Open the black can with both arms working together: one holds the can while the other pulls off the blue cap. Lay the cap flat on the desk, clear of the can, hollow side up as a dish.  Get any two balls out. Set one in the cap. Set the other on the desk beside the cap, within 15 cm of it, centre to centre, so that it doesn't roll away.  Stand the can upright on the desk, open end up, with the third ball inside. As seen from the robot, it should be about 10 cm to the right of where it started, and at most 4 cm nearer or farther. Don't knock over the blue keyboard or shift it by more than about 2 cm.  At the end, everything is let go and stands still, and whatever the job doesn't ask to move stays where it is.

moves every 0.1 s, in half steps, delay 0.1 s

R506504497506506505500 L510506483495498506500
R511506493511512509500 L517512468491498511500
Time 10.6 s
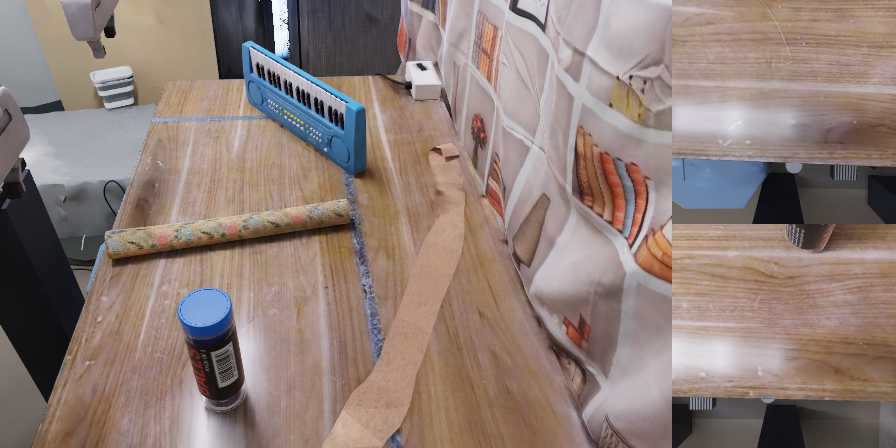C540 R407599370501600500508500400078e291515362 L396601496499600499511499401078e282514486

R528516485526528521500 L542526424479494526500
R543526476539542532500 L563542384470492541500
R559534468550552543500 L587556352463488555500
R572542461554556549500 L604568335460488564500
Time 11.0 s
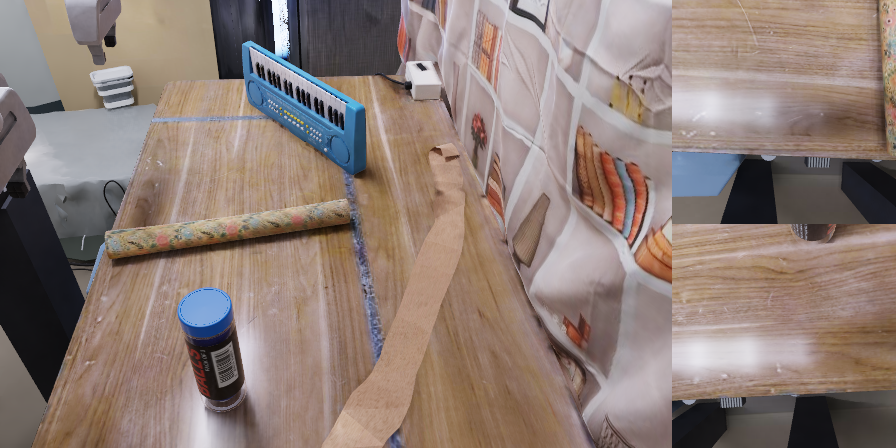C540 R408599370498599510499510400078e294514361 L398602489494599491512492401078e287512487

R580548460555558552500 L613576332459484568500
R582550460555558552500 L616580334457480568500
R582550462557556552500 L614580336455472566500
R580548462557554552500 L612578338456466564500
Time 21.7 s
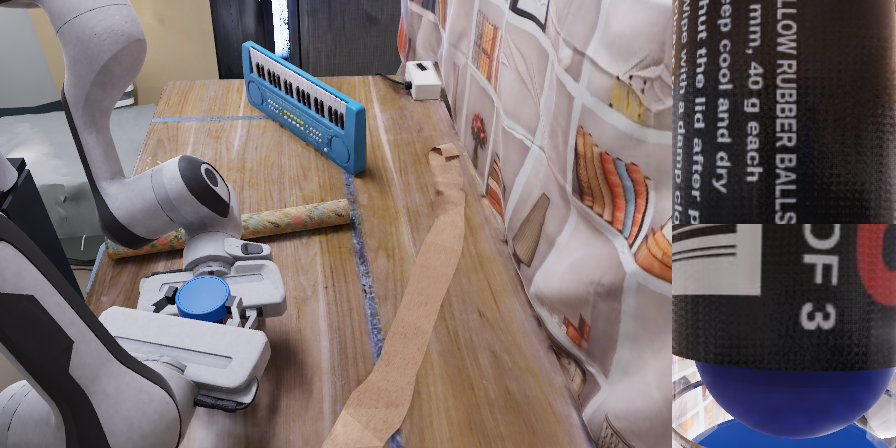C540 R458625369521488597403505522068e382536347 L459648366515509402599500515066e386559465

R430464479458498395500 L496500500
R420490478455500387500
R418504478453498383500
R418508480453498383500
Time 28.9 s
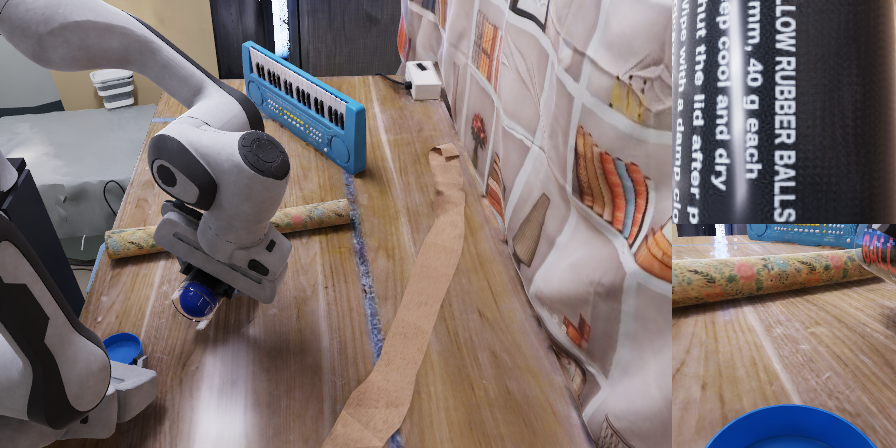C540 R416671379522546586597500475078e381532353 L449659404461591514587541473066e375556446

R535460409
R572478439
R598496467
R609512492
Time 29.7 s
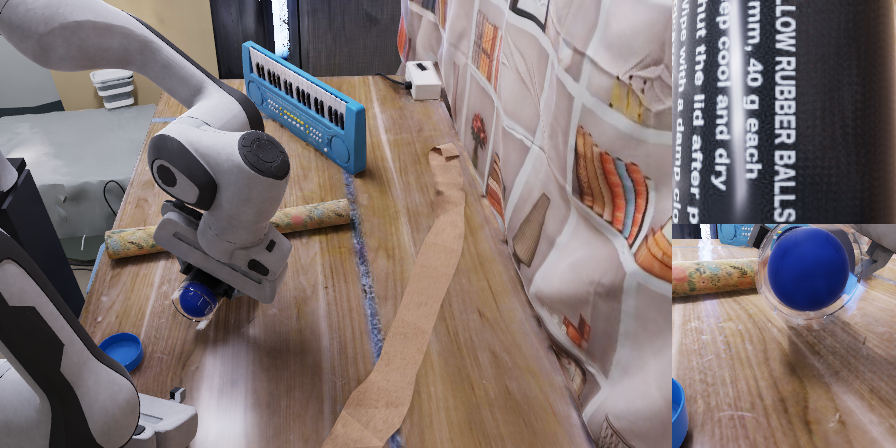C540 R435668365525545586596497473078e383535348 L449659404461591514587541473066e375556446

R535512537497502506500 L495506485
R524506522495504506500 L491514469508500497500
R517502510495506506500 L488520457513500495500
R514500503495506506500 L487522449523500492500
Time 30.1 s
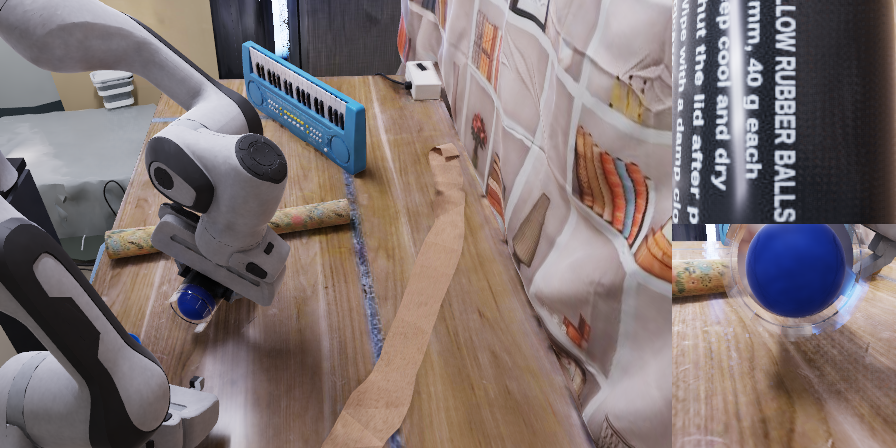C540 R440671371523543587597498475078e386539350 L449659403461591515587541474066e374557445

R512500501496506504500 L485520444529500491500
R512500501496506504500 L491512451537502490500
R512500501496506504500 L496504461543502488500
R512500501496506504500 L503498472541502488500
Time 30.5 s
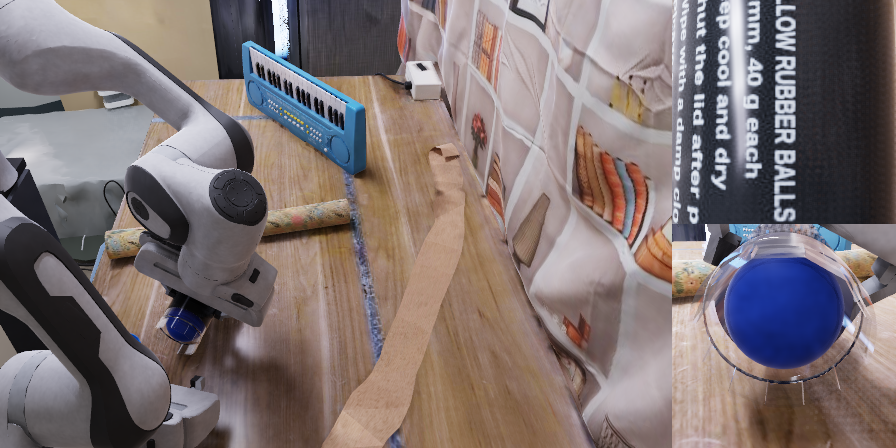C540 R440671371523543587597499475078e386539350 L446661396464590525588541479066e373561440

R512500501496506504500 L506498476539502488500
R512500501496506504500 L510500483529502489500
R510500503496504504500 L509502489523500492500
R508498505 L509504493513500493500
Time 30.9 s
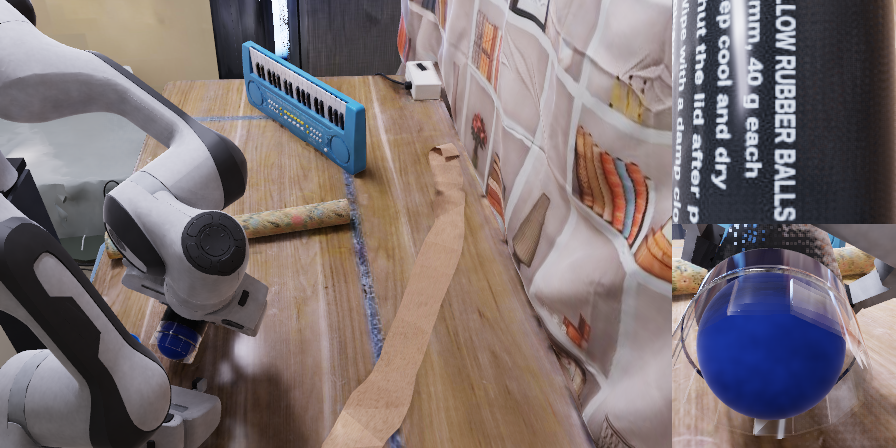C540 R441671371524544586596499473078e386539350 L445660392469584544591540487066e372571434

R504498504 L508502497508500497500
L506500499
hold
hold
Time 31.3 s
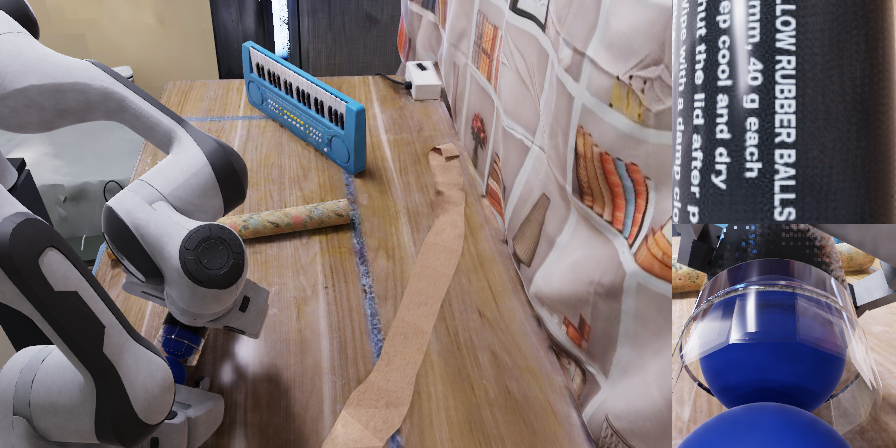C540 R441671372524545586596499473078e386539351 L445660392470583547591539489066e372574433

hold
hold
hold
R500496498
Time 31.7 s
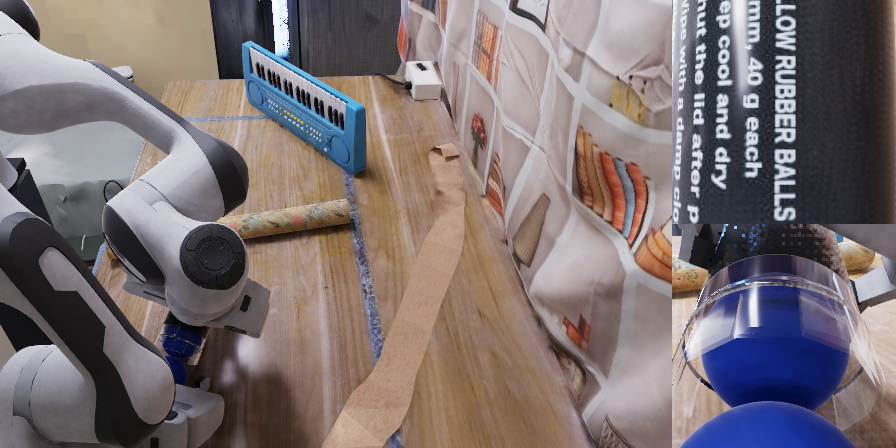C540 R441671372524545586596500473078e386539351 L446660392470583547591539489066e372575433

R500496498 L498502498
R500496498
R500496498
R500496500
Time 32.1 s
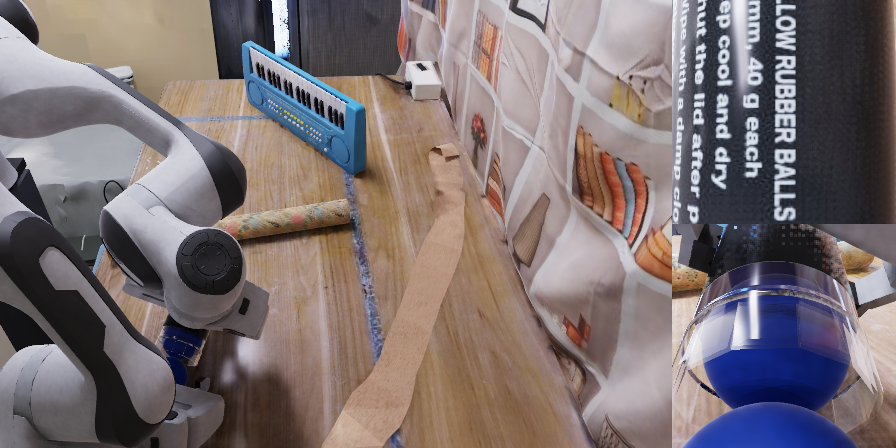C540 R442671371524546586596500473078e386539351 L446661392471582549591539489066e372576433

R500496500
R500496500
R500496500
R498496500
R498496500
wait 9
R496498500500500500495 L500504502492500501500
R498498500500500500495 L500508502483502504500
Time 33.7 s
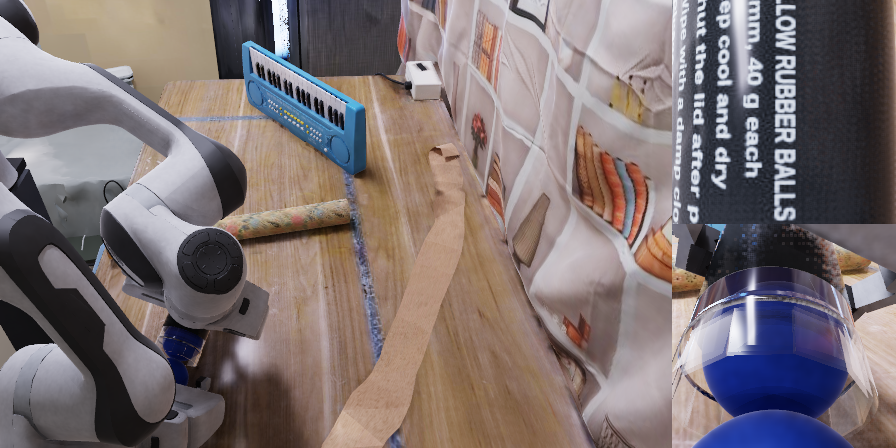C540 R442671371524546586596500473075e386539352 L446661391470583548591539489066e372575433

R498500500500500500490 L501514506469502507500
R498500500500500500490 L499514510459502512500
R498500500500500500490 L496506516452500514500
R500502500500498500490 L492498521450500515500
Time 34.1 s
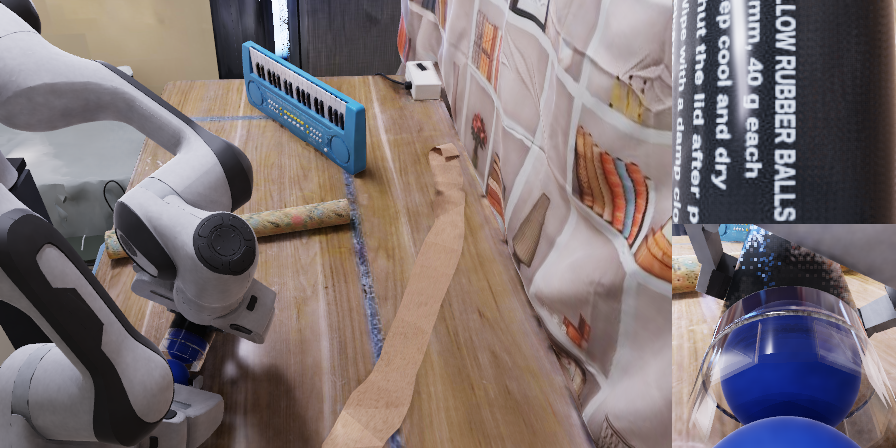C540 R441671371524546586596500473058e386538352 L447664391469587539590539484066e373573434

R500502500500498500495 L492484525454500514500
R500502500500500500490 L490476525456502514500
R499480494500500500495 L486474519467502509500
R495458485500500500495 L485478511475502506500
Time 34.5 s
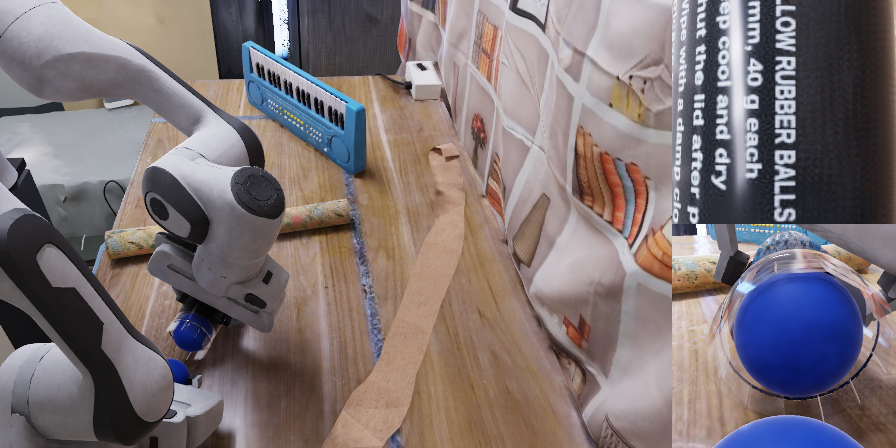C540 R441671371524546586596500473055e385538352 L449664396461591515587541474066e376564442

R479422488500498500495 L482486502486502503500
R461392492500498500505 L480492494492504501500
R427402527 L483496492494504499500
R398424562 L485496491
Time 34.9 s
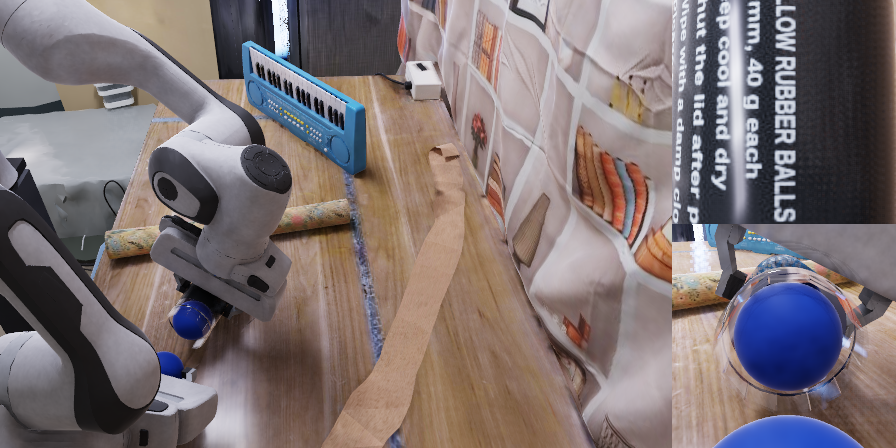C540 R440662370526546585596500471055e380532353 L449662398459591508587541472066e376560445

R379458589 L489496493
R376484601 L490494495
R404518581 L490494495
R432542558 L490494495
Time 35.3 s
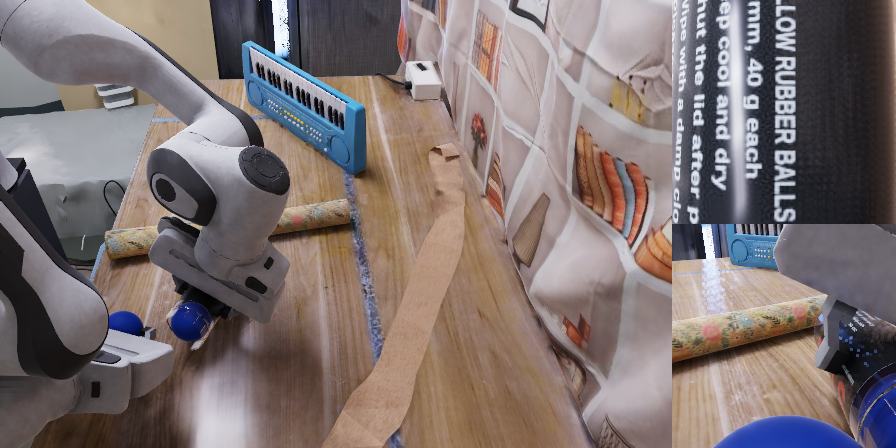C540 R424655382524545586596502472055e370523357 L448662397459591508587541471066e376560445

R469558527 L490494495
R495570506 L490494497
R510572497 L492496499
R517572496 L496498502
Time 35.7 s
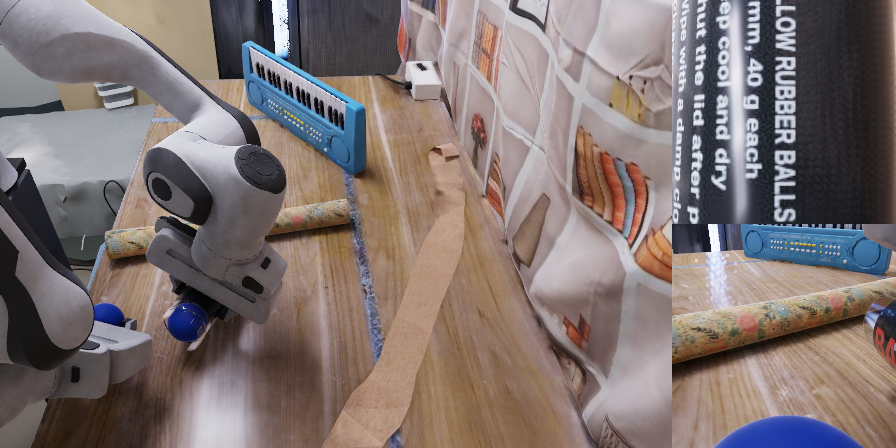C540 R416660387524546585596501472055e370523359 L447662396460591507586540470066e376559445

R520562496
R522550496
R520536498
R520526498503498494500
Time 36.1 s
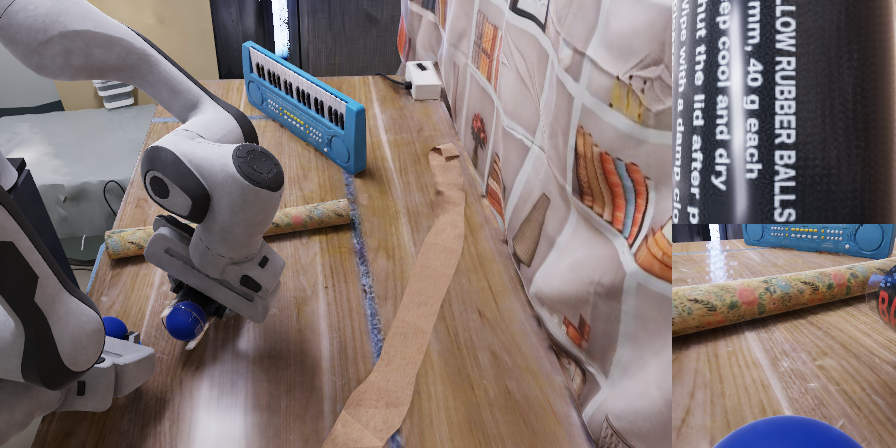C540 R416666386524547585596502472055e376527358 L447661397460591507586540470066e375558445

R518520500503498494500
R518518500503498494500
R516518500503498494500
R516518500503498494500
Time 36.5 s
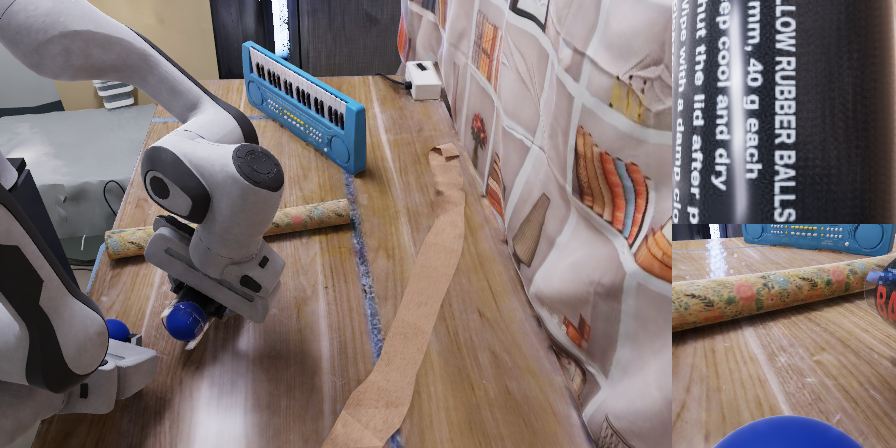C540 R417667386524547585596502472055e377528358 L447661397460591507586540470066e375558445

R514518499503498494500
R514518499503498494500
R514518499503498494500
R514518499
R514518499
R514516501
R510514501
R506508501
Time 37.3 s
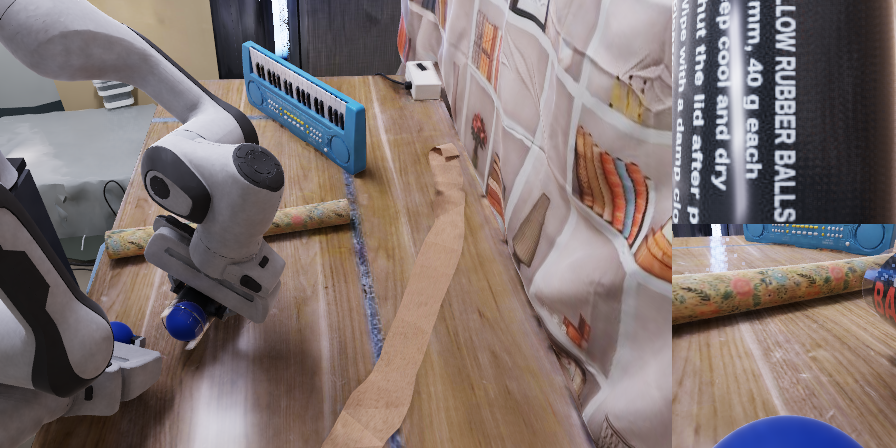C540 R418668386524547585596500473055e378529357 L447661397460591507586540470066e375558445

R504502502
R504496502
R502496502
R502496502
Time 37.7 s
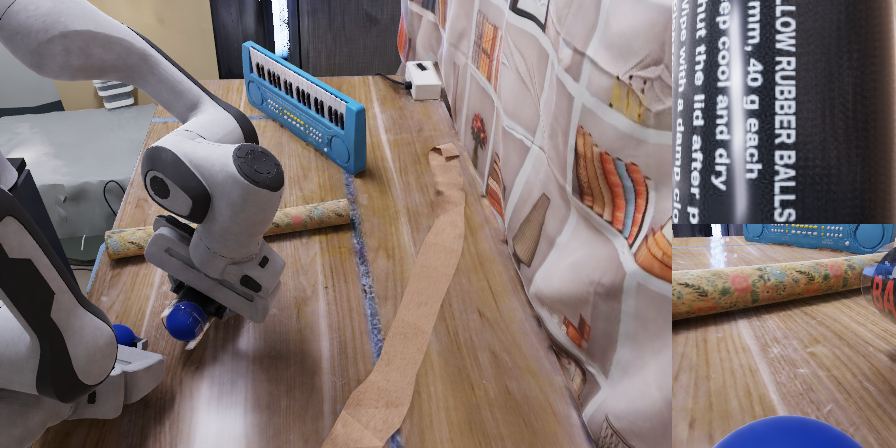C540 R419669386524546585596500474055e380531357 L447661397460591507586540470066e375558445

R502496502
hold
hold
hold
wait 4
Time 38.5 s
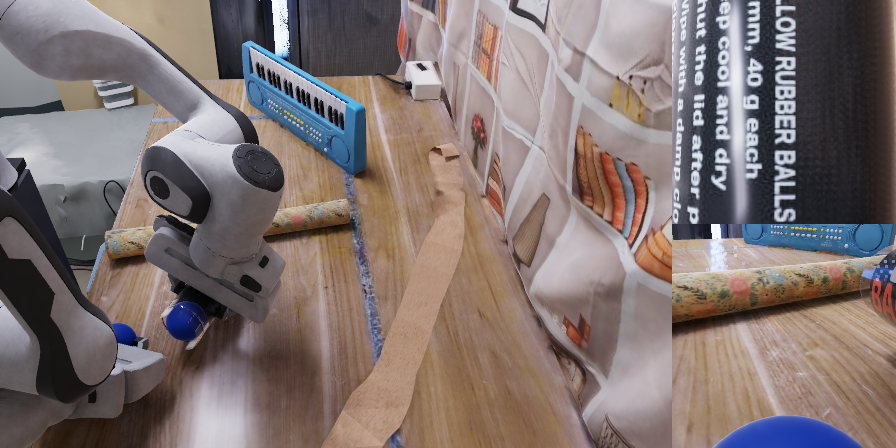C540 R419669386524546586596500473055e380531357 L447661397460591507586540470066e375558445

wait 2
R500500500500500500524
R500500500500500500524
R500500500500500500515
hold
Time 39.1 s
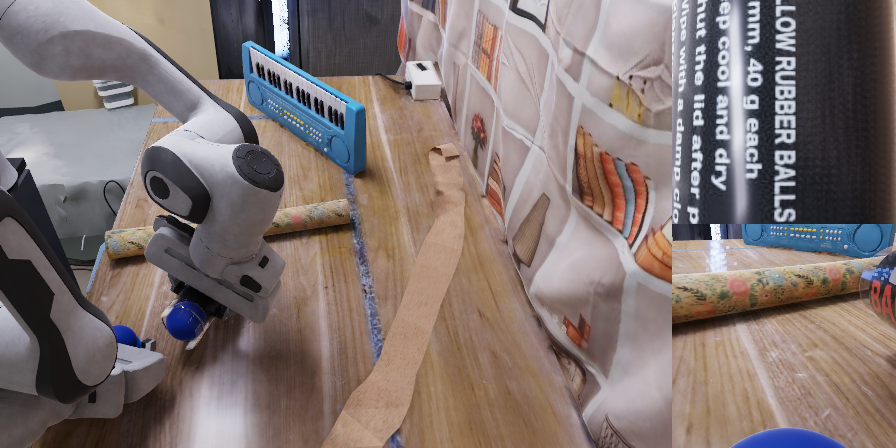C540 R419669386524545586596500473080e380531357 L447661397460591507586540470066e375558445

hold
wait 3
R496496483
R489490467
R482482434
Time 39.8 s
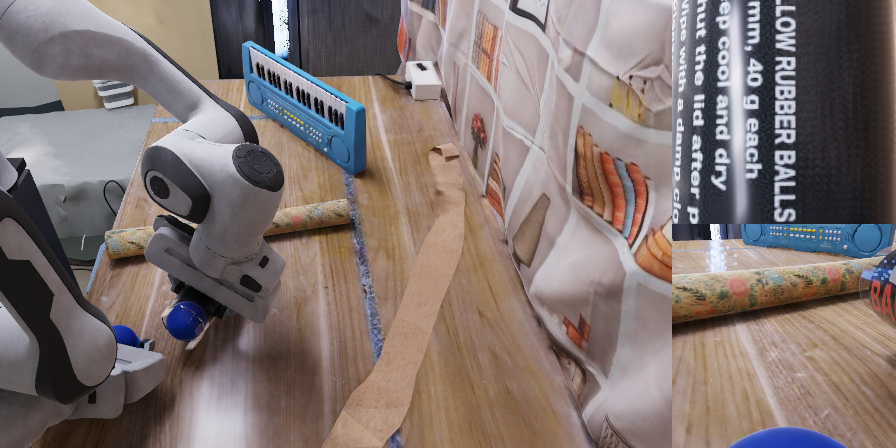C540 R419669386524545586596500473076e380531356 L447661397460591507586540470066e375558445

R471472407
R496474397
R524478402
R561492430
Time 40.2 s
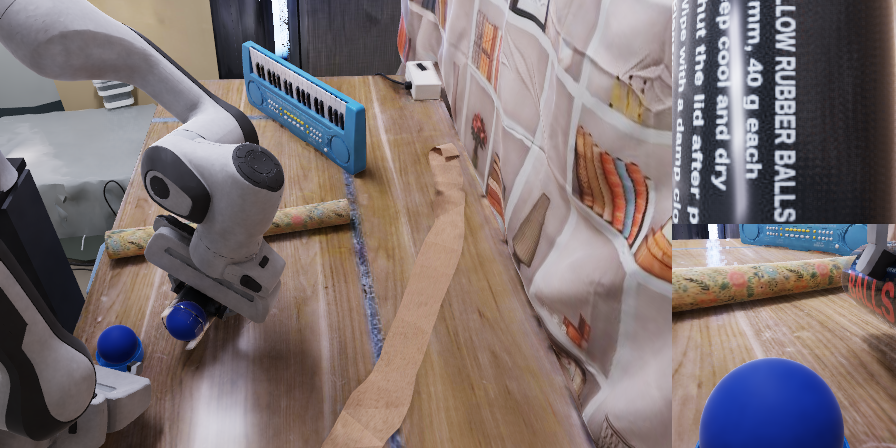C540 R418668374526545585596498472076e378530351 L447661397460591507586540470066e375558445

R587508454500496504500
R598524479501494508500
R601538494501492508500
R581538518501492510500
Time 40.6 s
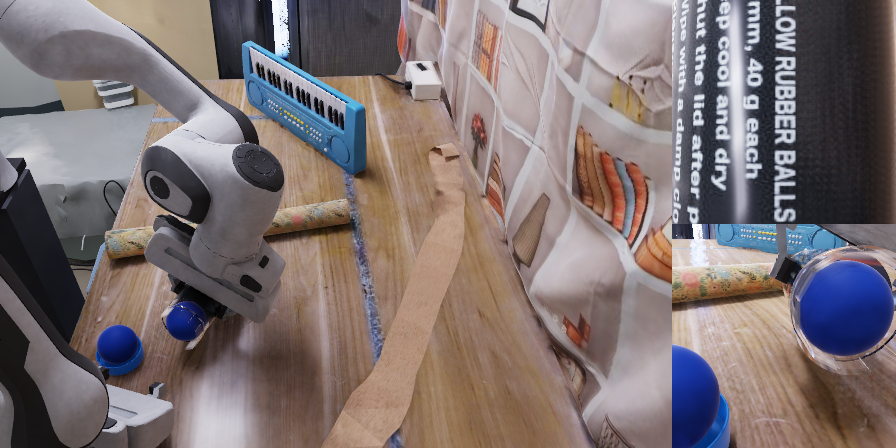C540 R431666365529545585595496469076e380532348 L447661397460591507586540470066e375558445

R561534538501492510500
R538524542499492510500 L500502498506500499500
R525514537497494508500 L500504498512500497500
R516508522497498508500 L499506494523498494500
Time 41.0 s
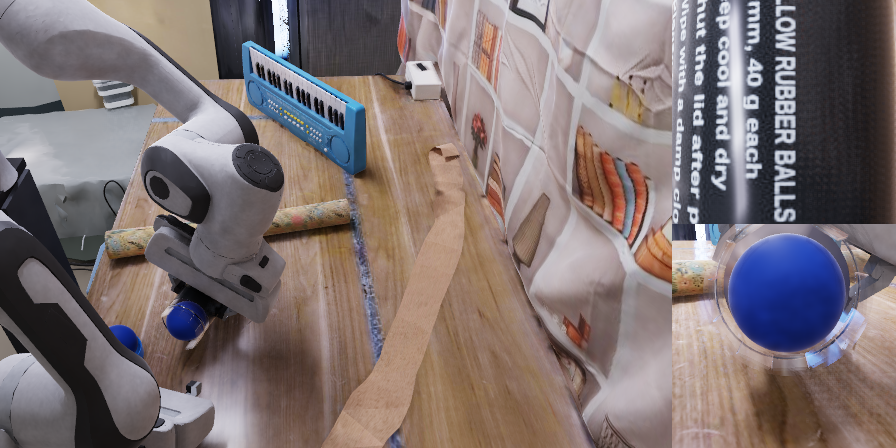C540 R440670369526543586596498473076e385538349 L447661397460592508586540469066e375558445

R509506509495500506500 L495508489533498493500
R506506501495500506500 L494508483539498492500
R504506500495500506500 L496506480543498490500
R504506500495500506500 L498504478543498488500
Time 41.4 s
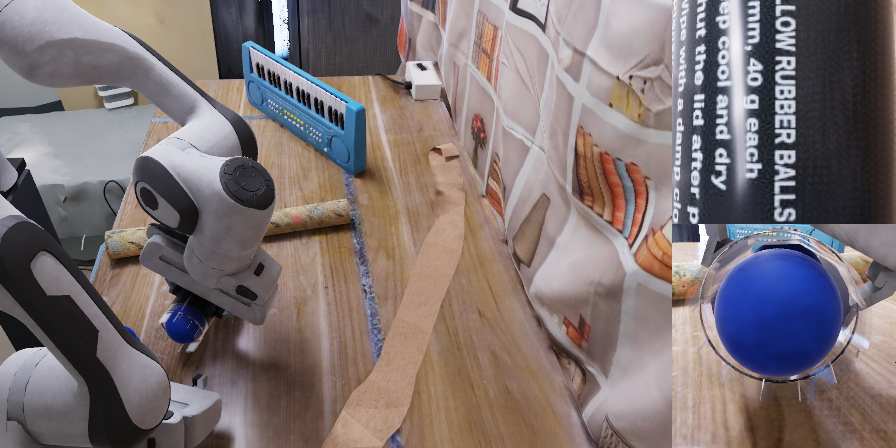C540 R441670371525543587596498473076e386538350 L446661396463591520588541475066e374560442

R504506500495500506500 L500500478544498486500
R504506500495500506500 L502500480539500488500
R504506500495500506500 L502498482537500490500
R502506500495500506500 L503500486529498491500
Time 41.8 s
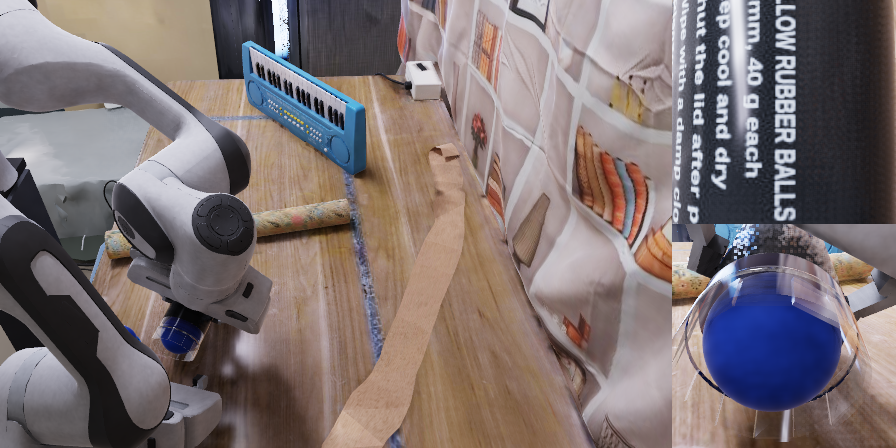C540 R441670371525543587596498473076e386538350 L445661393468587538590541483066e372567436

R502506502497500506500 L505502490523498492500
L505502494515498493500
L504502498511498495500
R498502496 L502500500508498497500
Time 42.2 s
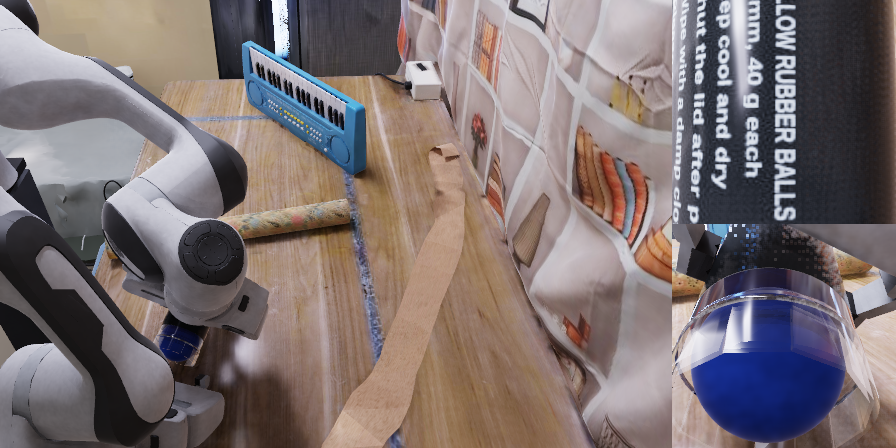C540 R442670372524545586596500473076e386538351 L445661391470584545591539487066e372573434

R498504496 L502498502506500499500
R498502496 L500498500506500499500
hold
hold
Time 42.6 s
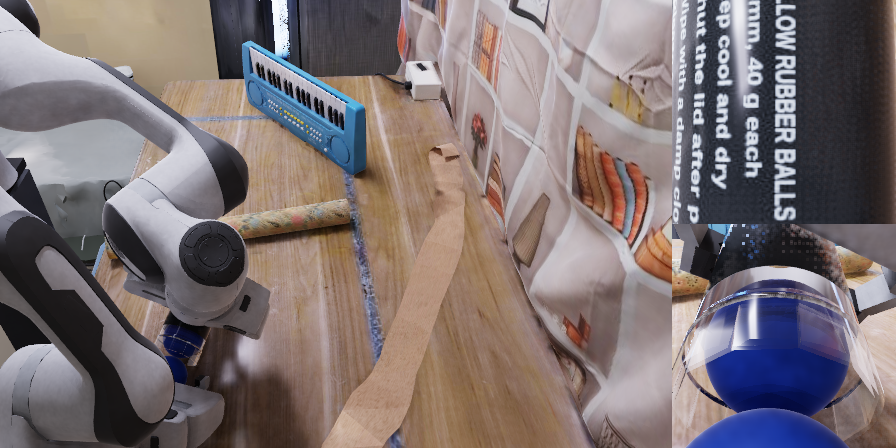C540 R442671372524545586596500473076e386538351 L446660391471584546591539487066e372574434

hold
L498504502
hold
hold
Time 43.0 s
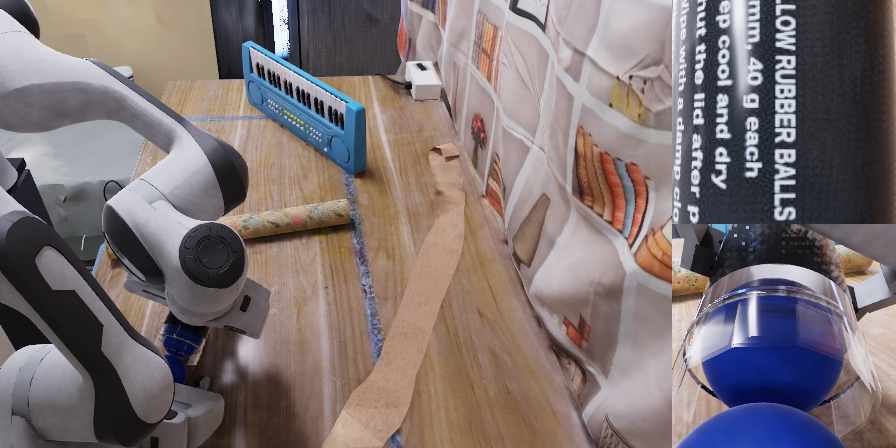C540 R441671371524545586596500473076e386538351 L446660392471583547591539487066e372574434

hold
hold
hold
hold
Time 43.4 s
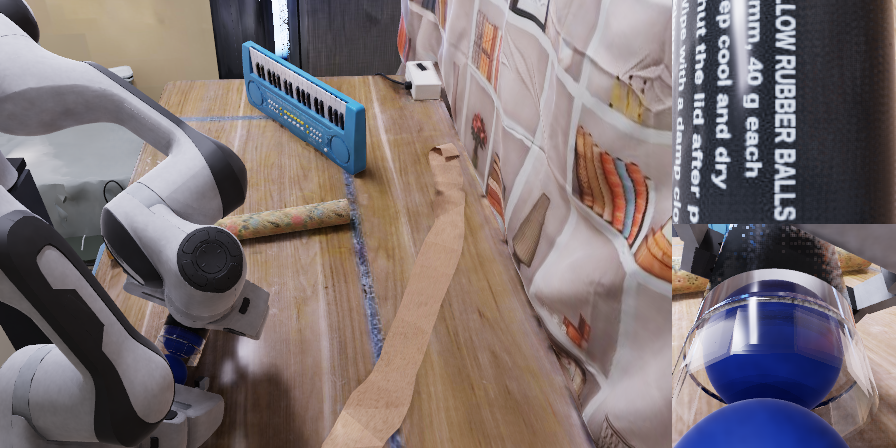C540 R441671371524545586596500473076e386538351 L446661392471583548591539488066e372575433

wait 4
L500502500494498501500
L500504500490498503500
L500512502475498508500
L500518504461498512500
L500512516442500519500
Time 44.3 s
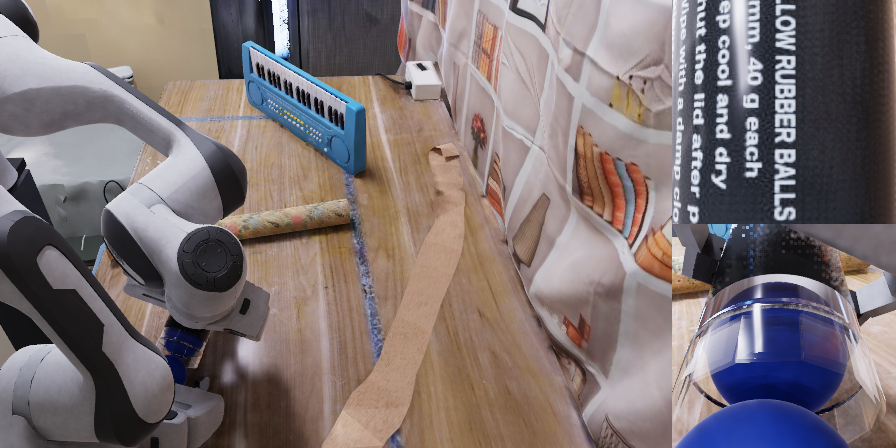C540 R441671371524545586596500473076e386538351 L446661391471584547591538488066e372575433

L498496526427500523500
L494450538419500526500
L491408547415500526500
R499498492 L488366543413500524500
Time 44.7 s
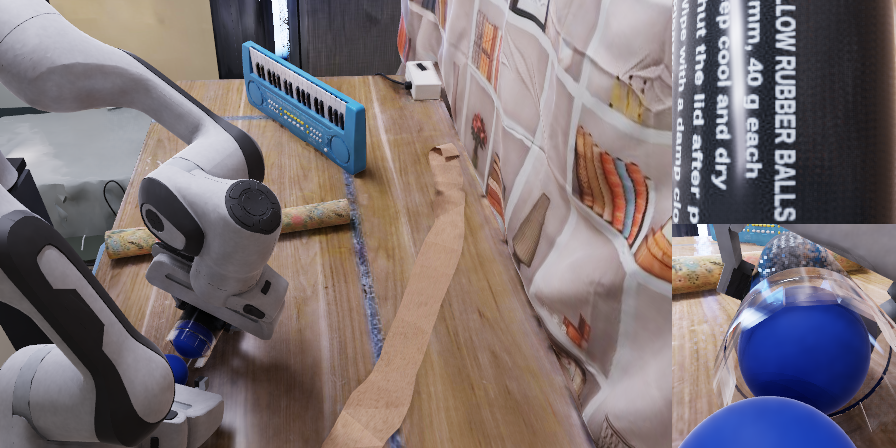C540 R441671371524546586596500473076e386538351 L450664394462591516587541475066e376566442

R495496485 L486342537414500520500
R489488465 L487360491414494514500
R485480446 L487388447415490510500
R477466427 L490428399417484506500
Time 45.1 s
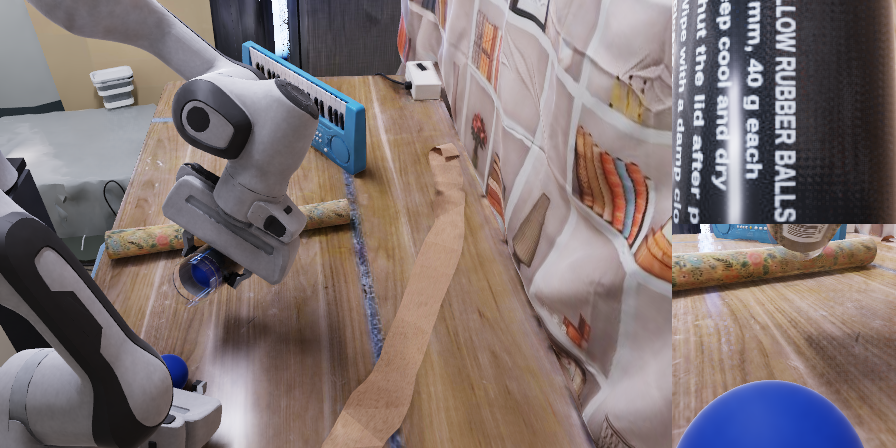C540 R440671369523546586597501474076e386538350 L453644398453585476585536461066e378552456

R472452415 L495460365419480502500
R462436414 L503480348422476500500
R458424420502504496500 L509486342422474500500
R454420433502504496500 L517488343422472500500
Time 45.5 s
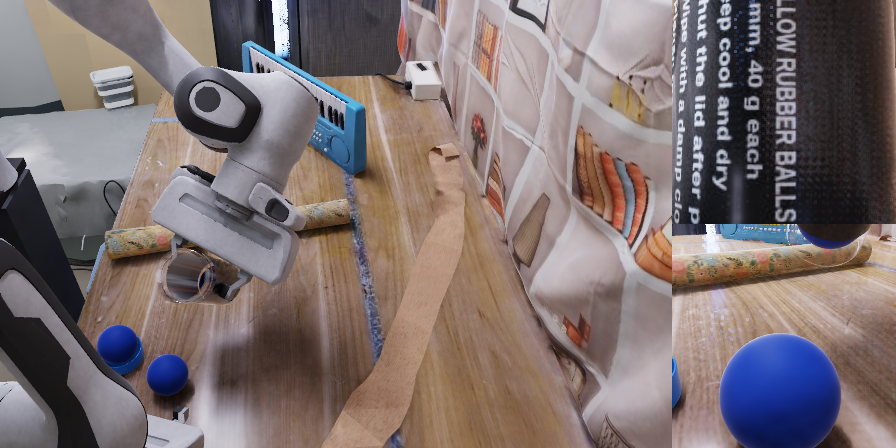C540 R437668356522547586597501475076e383537346 L454635379456565439589522459066e380551461

R453422447 L527484344422470500500
R457434470 L534484353424470499500
R465446485 L538486359428472499500
R474462498 L536498379436474498500
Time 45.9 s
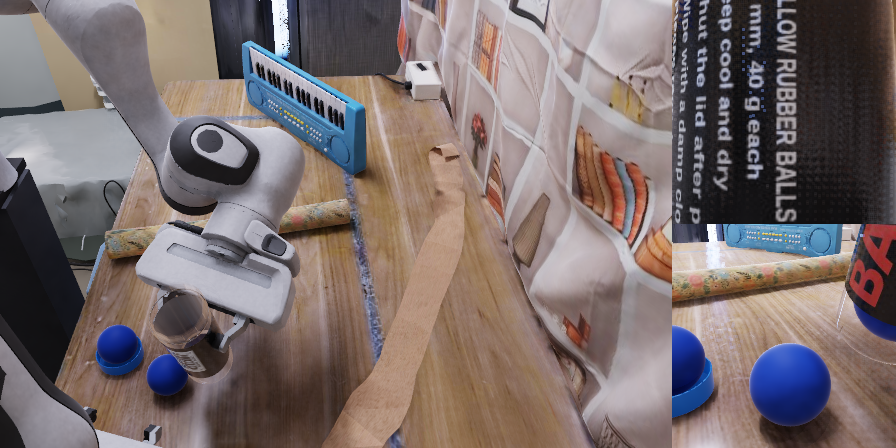C540 R432660346522546586597501474076e378532343 L455634356465535413594509466066e384562459

R479472506 L534510397444476499500
R483478508 L529528432462482498500
R485480509 L524540460476488498500
R485480509 L520540478488492497500
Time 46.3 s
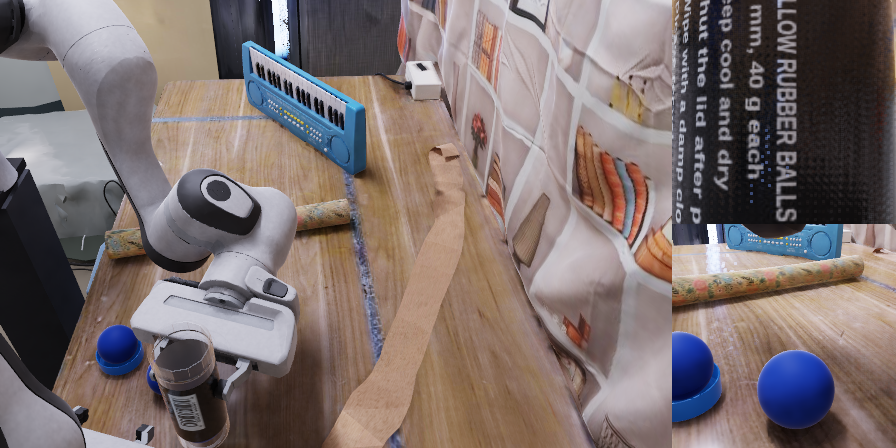C540 R431658345522546586597501474076e376531343 L458639343473513404596503474066e387577456

R487480509 L514530483492494495500
R487480507 L508516483492496495500
R489482505 L504508480495498493500
R492484503 L502502482495498493500
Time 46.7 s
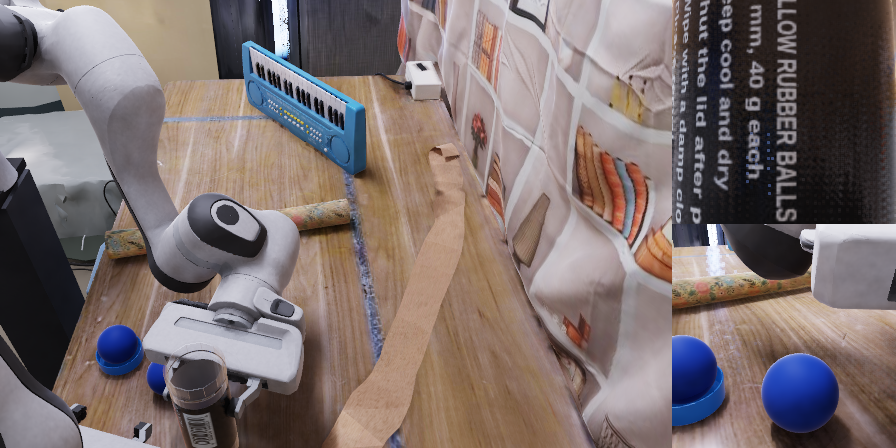C540 R430658346522546586597501474076e376530343 L460646343476511404597503476066e388585455

R492486503 L500498482495498493500
R492486503 L500496484494500495500
R492486503 L499496486496500496500
R492486503 L497494486
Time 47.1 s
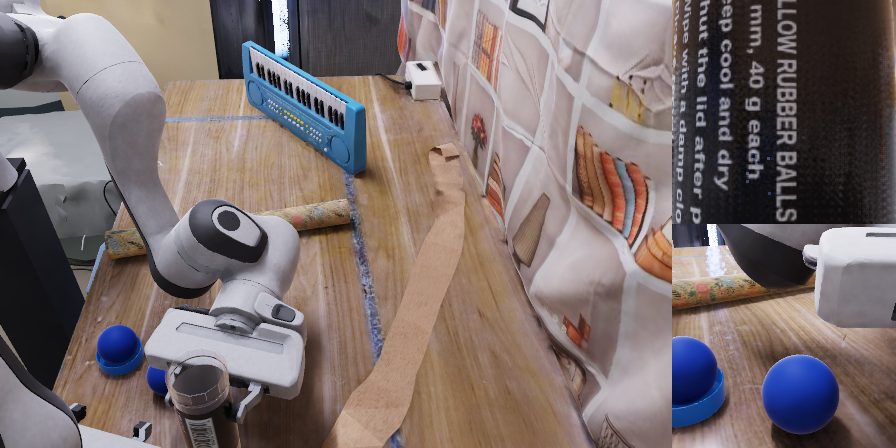C540 R430658346523546586597501474076e376530344 L460648342476510403597502476066e388587454

R492486503 L497494488
R496488504 L497494488
R498492504 L495494487
R500498504 L495494487
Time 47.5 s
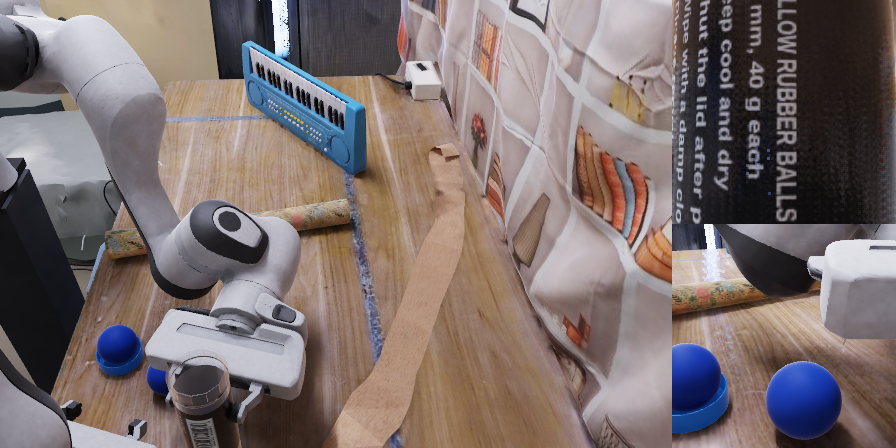C540 R429656346524546586596501473076e374529343 L460648342476510403597502476066e387588454

R500502504 L495494487
R502502504 L495494487
R502502502 L495494487
L497494488
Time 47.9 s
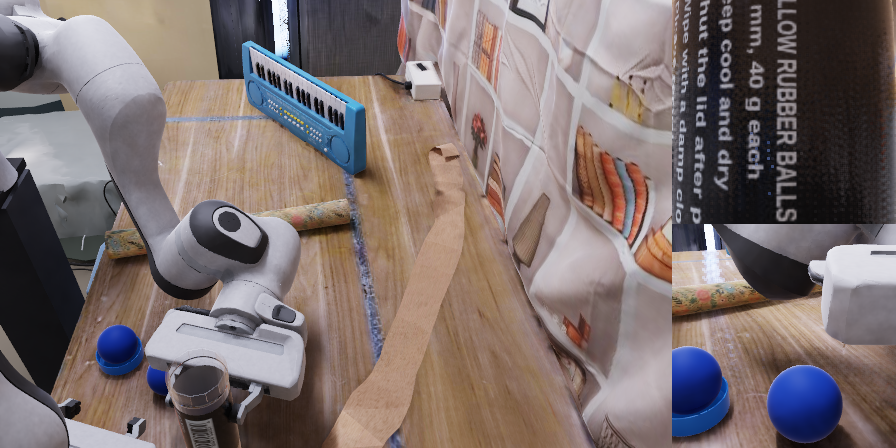C540 R429655346524545586596501473076e373528344 L460648341476510403597502476066e387588454

L499494492
L503496494
L504496498
L506494499
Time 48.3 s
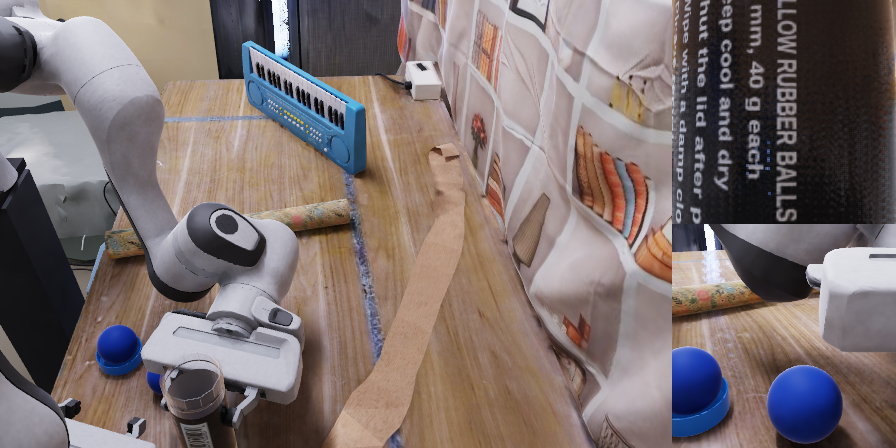C540 R429655346524545586596501473076e373528343 L459648340475510404597501475066e387588453

L504494498
L504494498
L504494498
L504494498
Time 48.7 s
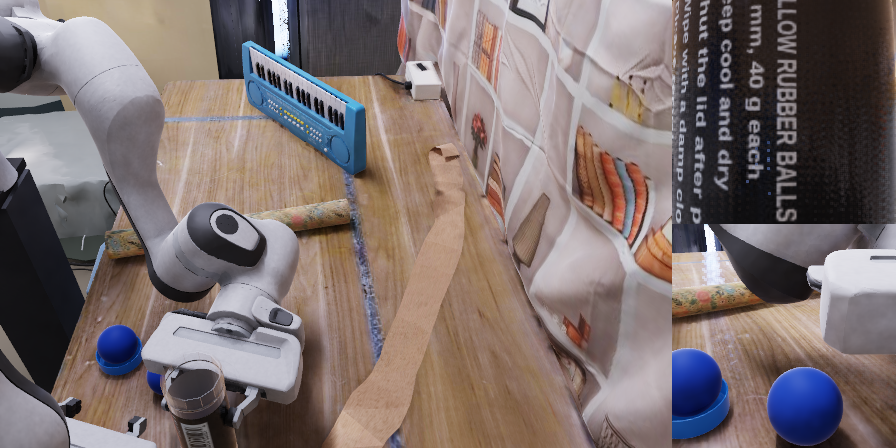C540 R429655346524545586596501473076e373528343 L459648340475509404597501475066e387588453

L504494498
L504496498
L504496500
hold
hold
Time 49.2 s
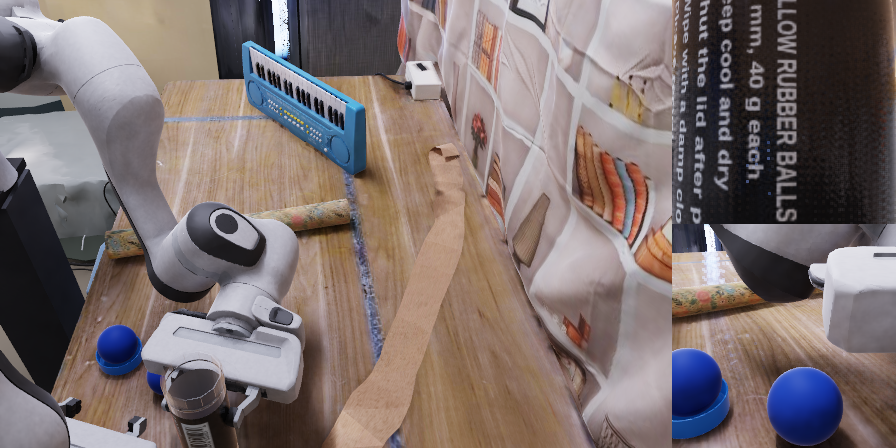C540 R429655346524545586596500473076e373528343 L460648340476509403597500476066e387588453

hold
L502500502500498500514
L502500502500498500513
L500500502500500500510
hold
